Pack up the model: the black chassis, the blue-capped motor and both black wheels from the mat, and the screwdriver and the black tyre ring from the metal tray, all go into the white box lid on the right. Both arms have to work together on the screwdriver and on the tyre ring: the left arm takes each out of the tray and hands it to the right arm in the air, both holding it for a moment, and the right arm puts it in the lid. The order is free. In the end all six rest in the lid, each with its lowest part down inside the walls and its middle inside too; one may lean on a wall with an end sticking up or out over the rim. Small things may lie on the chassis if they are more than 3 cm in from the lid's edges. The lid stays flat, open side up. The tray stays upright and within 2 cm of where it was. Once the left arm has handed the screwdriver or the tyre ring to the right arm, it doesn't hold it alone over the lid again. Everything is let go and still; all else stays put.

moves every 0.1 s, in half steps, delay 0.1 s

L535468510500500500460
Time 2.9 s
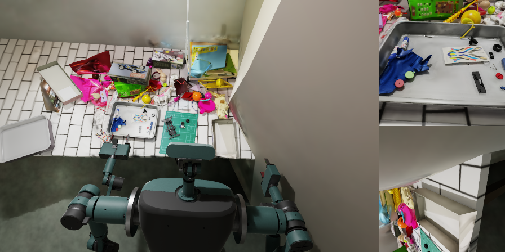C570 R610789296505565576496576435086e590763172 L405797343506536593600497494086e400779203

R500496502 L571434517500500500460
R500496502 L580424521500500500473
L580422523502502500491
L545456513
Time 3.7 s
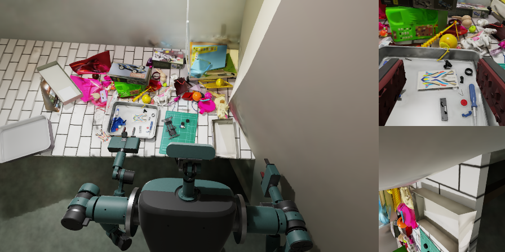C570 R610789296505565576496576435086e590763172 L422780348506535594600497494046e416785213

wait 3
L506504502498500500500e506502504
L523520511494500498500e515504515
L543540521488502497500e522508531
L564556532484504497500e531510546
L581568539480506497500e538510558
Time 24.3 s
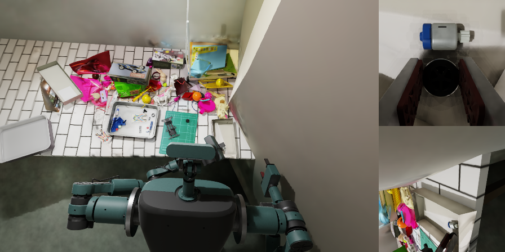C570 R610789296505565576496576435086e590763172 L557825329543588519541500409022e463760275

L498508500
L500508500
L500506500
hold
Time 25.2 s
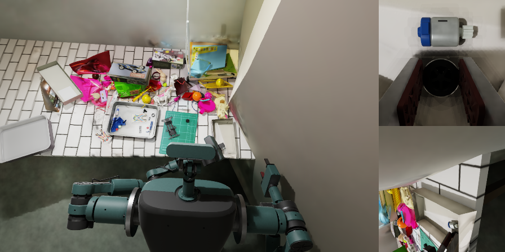C570 R610789296505565576496576435086e590763172 L556827329543588519541500409024e463761275

L500500500500500500506
hold
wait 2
L488454495
L475408490
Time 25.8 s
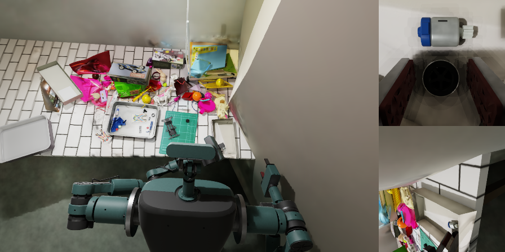C570 R610789296505565576496576435086e590763172 L555824329542588520542500409033e463761274

L473394484
L471396484
L483442491
L496486496
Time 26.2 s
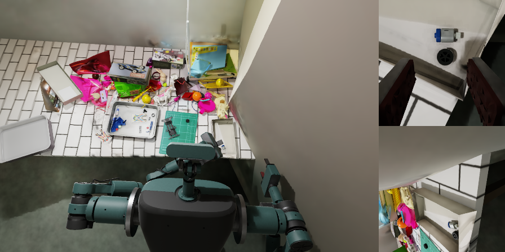C570 R610789296505565576496576435086e590763172 L550804327543588520542501409033e462764272

hold
hold
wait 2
L493510511e494502504
L469534542498496498500e479512515
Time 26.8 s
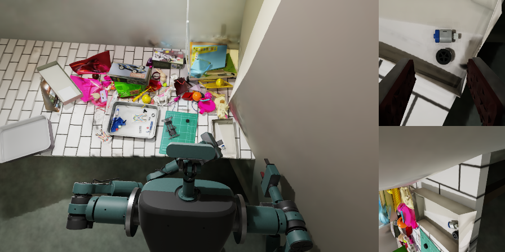C570 R610789296505565576496576435086e590763172 L550804327543588520542500409033e462764272

L437556584498488494500e460522527
L406568624499480492500e442528538
L378562652503476492500e433526547
L359546666507474491500e429520547
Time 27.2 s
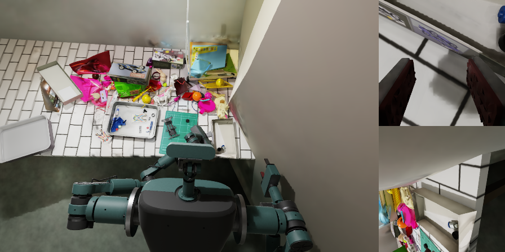C570 R610789296505565576496576435086e590763172 L531818351545586525552497415033e451769278

L356526662511472491500e433514543
L374510633511476491500e444510534
L419500581508484495500e465504520
L468498532504494500500e487502509
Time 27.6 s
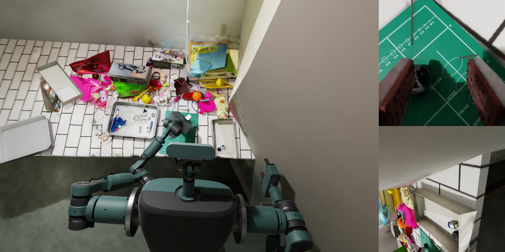C570 R610789296505565576496576435086e590763172 L507822376544582537565500424033e441771285

L496498506
hold
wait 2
L500506500500500500505
L500512500500500500505
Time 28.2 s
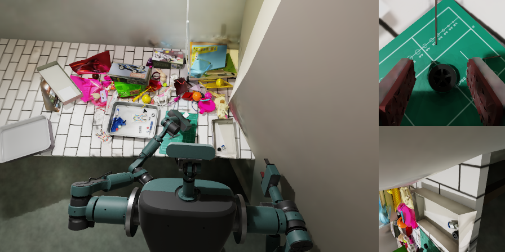C570 R610789296505565576496576435086e590763172 L505822379544581539566500425034e439772286

L500512500
L500510498
L500508498
L500508500
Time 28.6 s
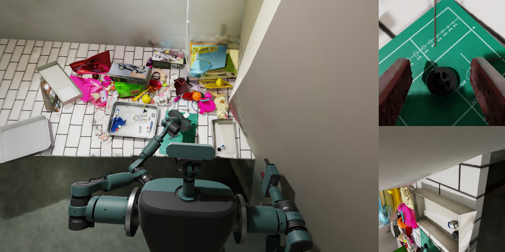C570 R610789296505565576496576435086e590763172 L506823379544581539566500425037e439772286

L500510500
L500510500
L500508500e510498493
L500508500e512498493
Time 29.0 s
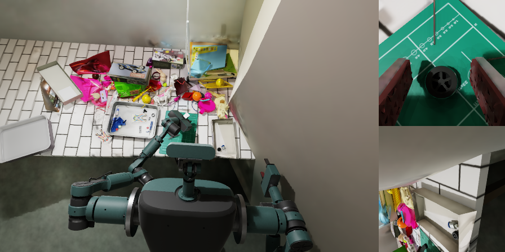C570 R610789296505565576496576435086e590763172 L505825379544581539566501425037e439772286

L500510498
L500508500
L500508500
L500508500
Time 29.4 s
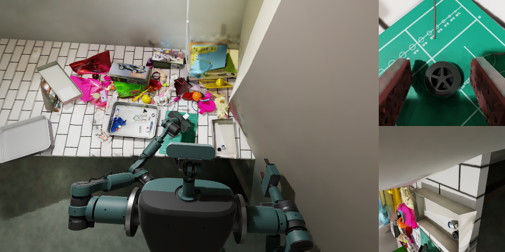C570 R610789296505565576496576435086e590763172 L505827379544581539566500425037e440772285

L500506500
hold
hold
hold
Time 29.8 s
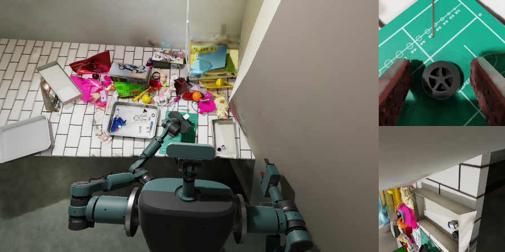C570 R610789296505565576496576435086e590763172 L506828379544581539566500425037e440772285

hold
L500500500500500500463
L500500500500500500463
L500500500500500500478
L500500500500500500478
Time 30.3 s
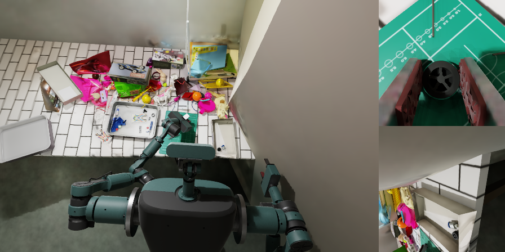C570 R610789296505565576496576435086e590763172 L505828379544581539566500425023e441771284

L500500500500500500478
L519472487
L538444475
L548432469
L544436469
L527464482
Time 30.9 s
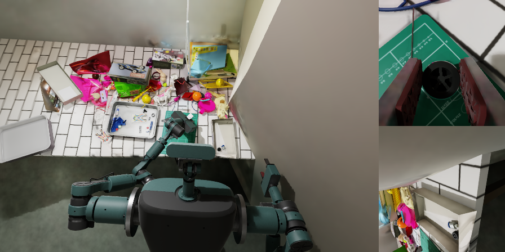C570 R610789296505565576496576435086e590763172 L514815374544581539566501425023e446770282

L508492495
hold
hold
hold
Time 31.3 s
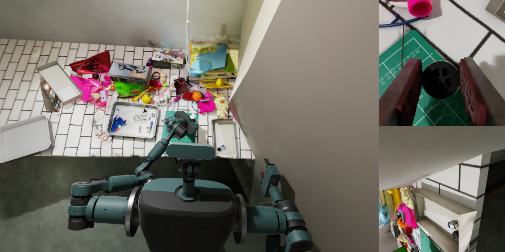C570 R610789296505565576496576435086e590763172 L515813373545580539566501425023e448769281

L527500484500506498490e510496497
L595502446498520498490e534480494
L660498403498534500490e558462492
L682484380500540500490e567452490
L663478383502538500490e561452490
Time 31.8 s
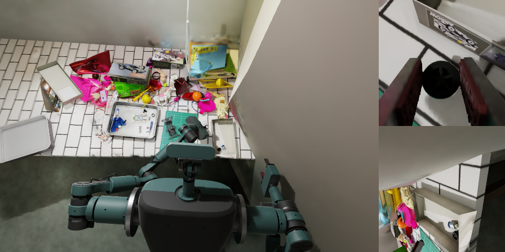C570 R610789296505565576496576435086e590763172 L543814355551581528548499412023e456764280

L603480421502526500490e540466491
L540490467502510500490e516486495
L508496495
hold
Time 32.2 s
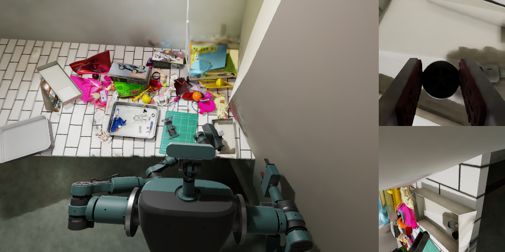C570 R610789296505565576496576435086e590763172 L556811344554581523538501407023e463759279

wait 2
L500512500
L500524500
L500526500
L500522500
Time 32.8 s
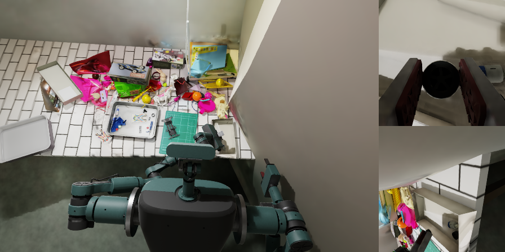C570 R610789296505565576496576435086e590763172 L557815344554581523538501407023e462759279

L500520500
L500518500
L500514502
L498512502
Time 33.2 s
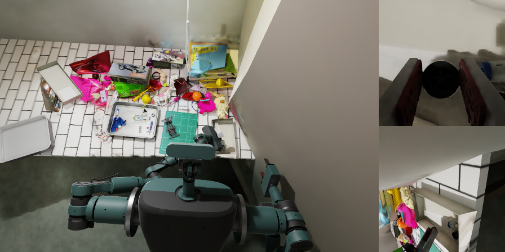C570 R610789296505565576496576435086e590763172 L557818344554581522538500407023e462759279

L500514500
L500514500
L500510500
L500510500
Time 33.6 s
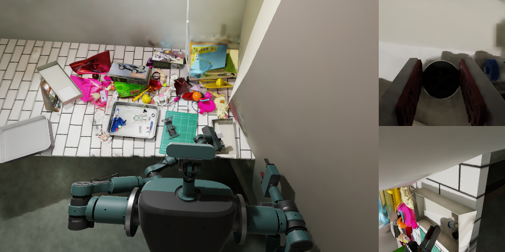C570 R610789296505565576496576435086e590763172 L557821344554581522538500407023e462759279

L500508500
L500508502
L500508500
L500508500
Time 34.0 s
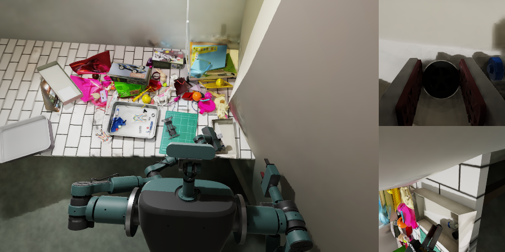C570 R610789296505565576496576435086e590763172 L557823344554581523538500407023e462759280

L500508500
L500510500
L500508500
L500508502
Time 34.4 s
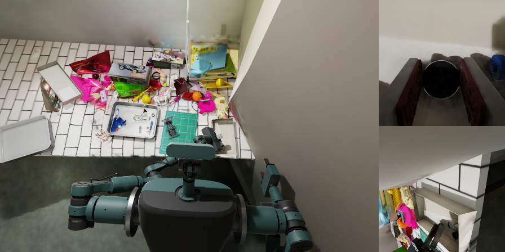C570 R610789296505565576496576435086e590763172 L557825344554581522538500407023e461759280

L500508502
L500508500
L500506500
hold
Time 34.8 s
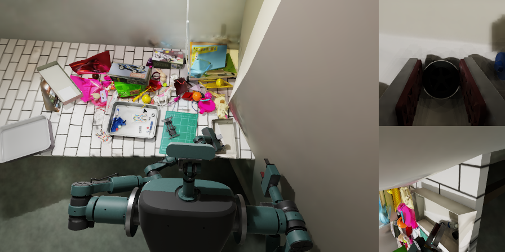C570 R610789296505565576496576435086e590763172 L557827344554581522538501407023e461759281

hold
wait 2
L500500500500500500521
L500498500500500498521
L500500500500500500515
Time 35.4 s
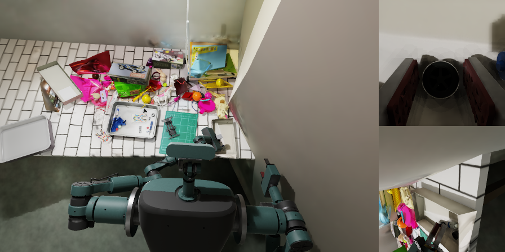C570 R610789296505565576496576435086e590763172 L557827344554581523538501407035e461759281

hold
hold
hold
L490464497
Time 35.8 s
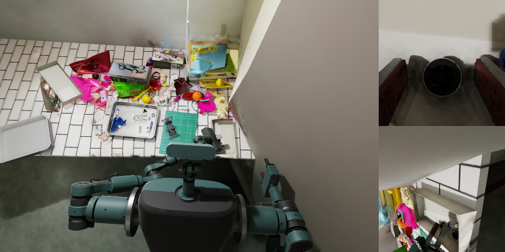C570 R610789296505565576496576435086e590763172 L556827344554581523538501407043e461760280

L479430491
L477430483
L477426487
L488458493
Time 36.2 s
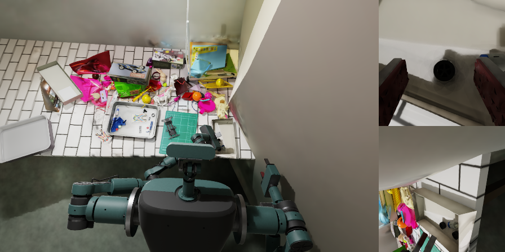C570 R610789296505565576496576435086e590763172 L553813343554581523538501408043e461762276

L498492496
hold
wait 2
L498500502498498500500e500500500
L488504507496492500500e498502498
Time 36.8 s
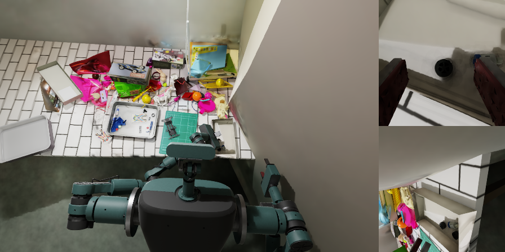C570 R610789296505565576496576435086e590763172 L552809343554581523538501408043e461763275

L475510512496484502500e496506496
L461516517494476506500e496508494
L449520521493468509500e495506492
L440518526491462509500e495508492
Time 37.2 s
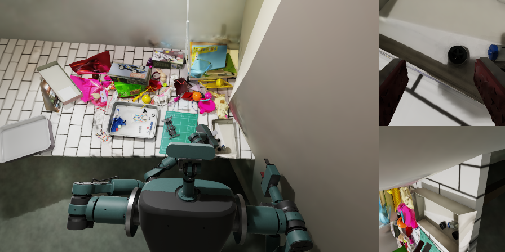C570 R610789296505565576496576435086e590763172 L546812346549583527551498414043e460764274

L432522527490456507500e493510490
L422522529492450507500e493512488
L416520528495448508500e493512488
L408518528495444508500e493512488
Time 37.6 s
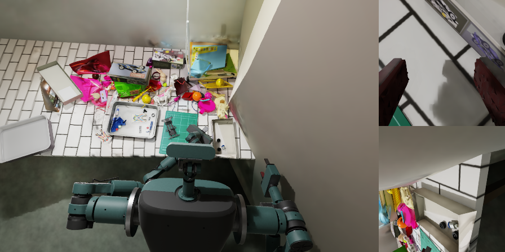C570 R610789296505565576496576435086e590763172 L528816353530587538581497441043e458767271

L406514526496442506500e493512486
L401510523500440506500e491512485
L403506516502442504500e491514485
L403504514504442504500e491512485
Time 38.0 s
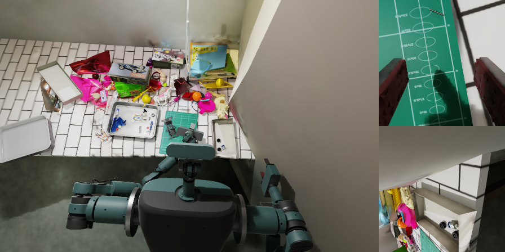C570 R610789296505565576496576435086e590763172 L507818358508588546599500483043e457769268

L408502510506446504500e493510486
L414498506508448501500e493510486
L422496503508454501500e493508488
L432494502508462501500e493506490
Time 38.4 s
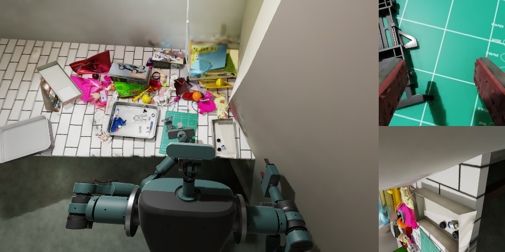C570 R610789296505565576496576435086e590763172 L491818360491586550598500518043e455772266

L448494499508468499500e495506492
L462496499506476500500e498504494
L478498499502488502500e500502498
L490500499e500500500
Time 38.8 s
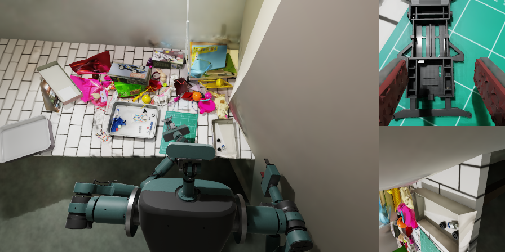C570 R610789296505565576496576435086e590763172 L481817360480584551593499538043e454773264

hold
hold
hold
hold
L498508500500498500516
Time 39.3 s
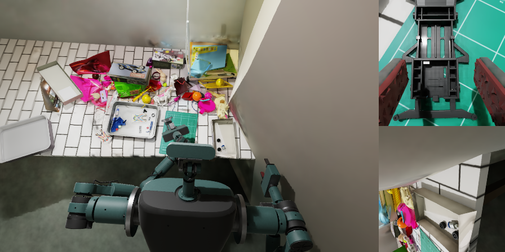C570 R610789296505565576496576435086e590763172 L480817360479584551592500538043e454773264

L496516498500498500516
L494516498500500500505
L494516498
L496516496
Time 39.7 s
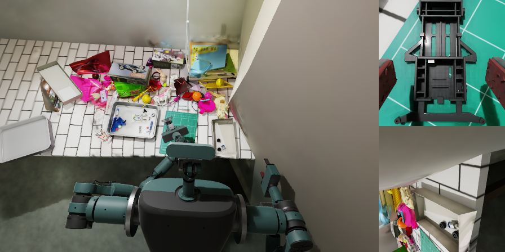C570 R610789296505565576496576435086e590763172 L478819359478584550592500540059e453774263

L496512498
L498512498
L500512500
L500510500
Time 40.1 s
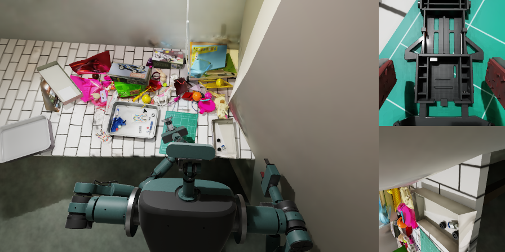C570 R610789296505565576496576435086e590763172 L478822359478584550592500540059e452774263

L500508500
L500510500
L500510500
L500508500
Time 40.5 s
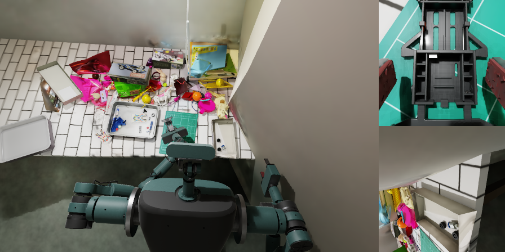C570 R610789296505565576496576435086e590763172 L478824359478584550592500540059e452775263

L500508500
L500508500
L500508500
L500510500
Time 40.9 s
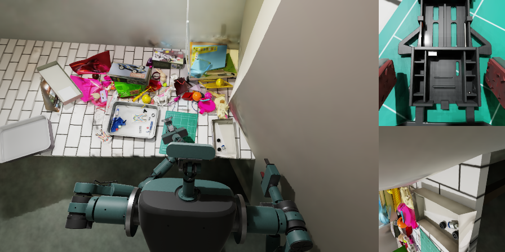C570 R610789296505565576496576435086e590763172 L478826359478584550592500540059e452775263

L498510500
L498506500
hold
hold
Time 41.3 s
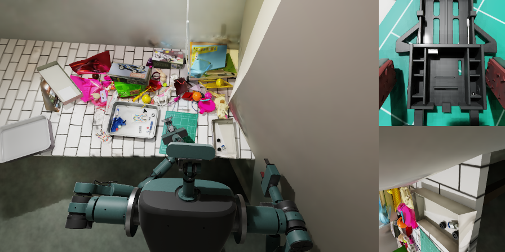C570 R610789296505565576496576435086e590763172 L478828359478584550592500539059e451775263

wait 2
L500502500500500500460
L500502500500500500460
L500500500500500500460
L500500500500500500460
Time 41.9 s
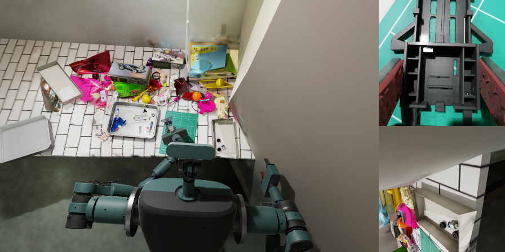C570 R610789296505565576496576435086e590763172 L478828359478584550592500540044e451775263

L500500500500500500460
L500500500500500500460
L518472499
L534444498
L542432499
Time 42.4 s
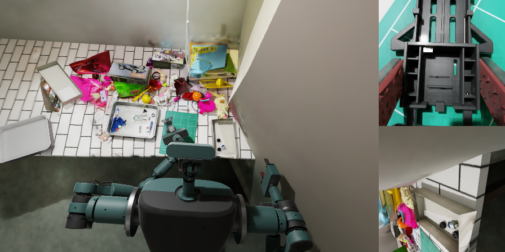C570 R610789296505565576496576435086e590763172 L480825358478584550592500540044e453774263

L542430499
L524462500
L506490502
hold
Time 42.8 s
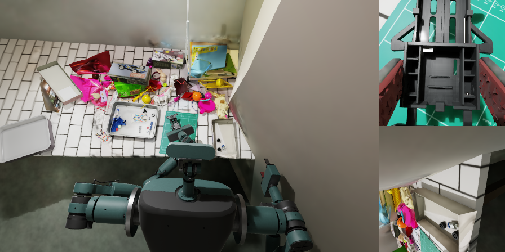C570 R610789296505565576496576435086e590763172 L487813359479584551592499539044e458769265

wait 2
Le498502500
L498498500498506502490e496502500
L498496502496510502490e494504502
L498492504496512502490e492504507
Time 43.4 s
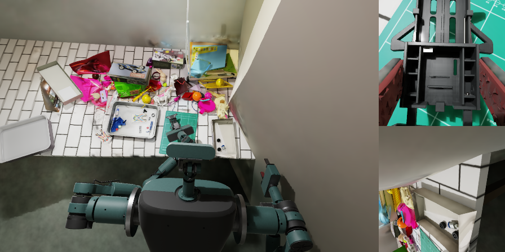C570 R610789296505565576496576435086e590763172 L486814358479584550593501537044e458770265

L498490504496516504490e489506509
L500488504494522506490e487506513
L500488504493526509490e485506515
L500484504495528508490e483506517
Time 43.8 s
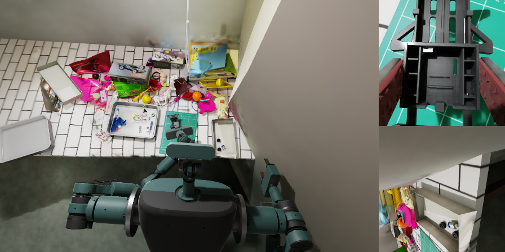C570 R610789296505565576496576435086e590763172 L486812359483585549597506523044e456771267

L500482504493532509490e481508517
L502482502493538511490e479506521
L504478502493540511490e477508522
L506478500493544512490e477506524
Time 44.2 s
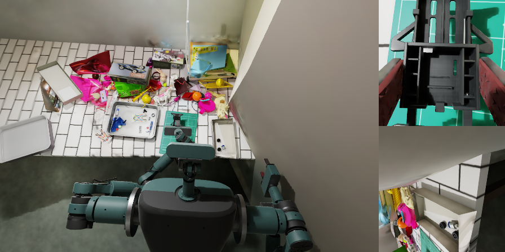C570 R610789296505565576496576435086e590763172 L486808359489587548599514496044e452772271

L508474497495548512490e476506526
L508474493495550512490e474506526
L507476491495552514490e474504526
L507476489495554514490e474502528
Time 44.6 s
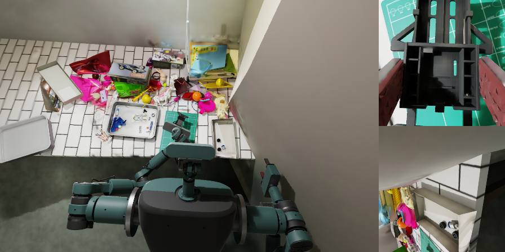C570 R610789296505565576496576435086e590763172 L488803358498589546588523459044e446774276

L507474486495556514490e472502528
L509474483497558514490e472500528
L509474481499560516490e472500528
L505476478499560516490e472500528
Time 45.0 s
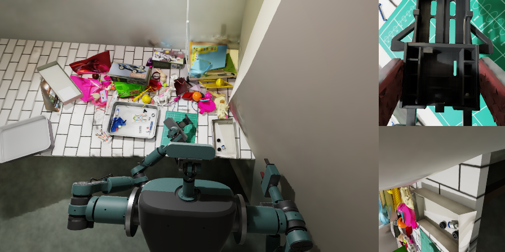C570 R610789296505565576496576435086e590763172 L490798355507590542559530425044e441774282

L502476476501560516490e472498526
L502478474501560516490e472498526
L500482472501558516490e474496526
L498482472501556516490e476496524
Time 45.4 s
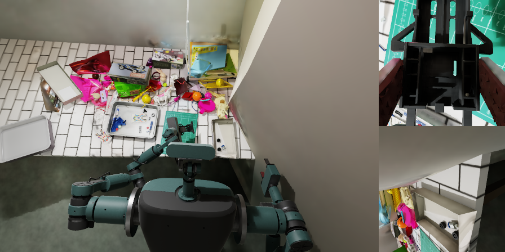C570 R610789296505565576496576435086e590763172 L491793349515592537516535408044e435773288

L496484472503554516490e477494522
L494486472503550514490e477496520
L492490474501546512490e479494519
L492490476501542512490e481494517
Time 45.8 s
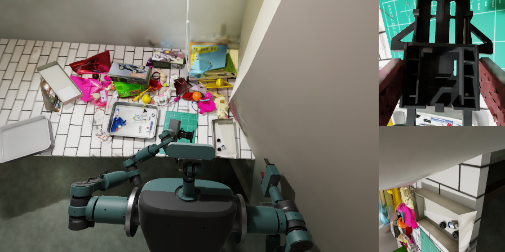C570 R610789296505565576496576435086e590763172 L490790343518593532475536410044e430773292

L493490478503536512490e485494515
L495492482503530508490e487496513
L495496486500526506490e489496509
L495498488500518506490e492498507
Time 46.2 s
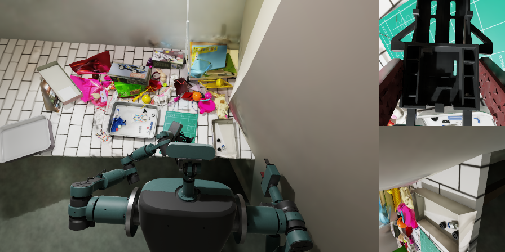C570 R610789296505565576496576435086e590763172 L488788339520594528448534422044e427771295

L497498492502510504490e494498504
Le496500502
hold
hold
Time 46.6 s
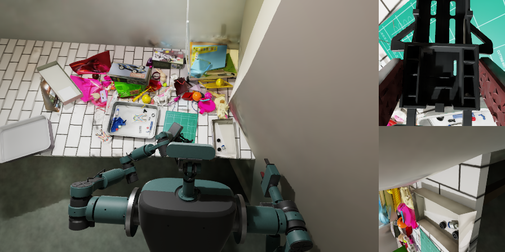C570 R610789296505565576496576435086e590764172 L488788338519594528444534424044e426771296

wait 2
R492500507502496498500e502504504
R468498526506486496500e505516516
R433494552509472489500e512534533
R401488573515460483500e517546551
R373480585523450476500e520552565
